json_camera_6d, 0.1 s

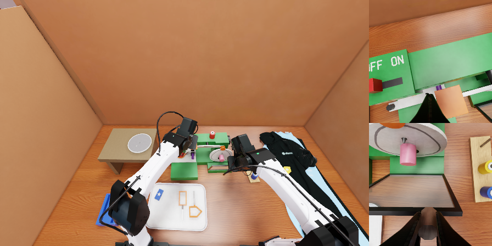R 248 206 721, 3 35 94, 100 -3 -2, 16. L 22 88 767, 16 6 98, 97 20 -17, 0. Camera 863, -3 -70 -71
{"right": {"position": [0.248, 0.206, 0.721], "rotation": [-0.027, -0.935, 0.353, 0.999, -0.035, -0.016], "gripper": 0.016}, "left": {"position": [0.022, 0.088, 0.767], "rotation": [0.203, -0.979, 0.025, 0.966, 0.196, -0.171], "gripper": 0.000}}

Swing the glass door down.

{"right": {"position": [0.251, 0.263, 0.709], "rotation": [-0.023, -0.926, 0.377, 0.999, -0.038, -0.031], "gripper": 0.011}, "left": {"position": [0.044, 0.105, 0.773], "rotation": [0.234, -0.971, 0.051, 0.942, 0.213, -0.261], "gripper": 0.000}}
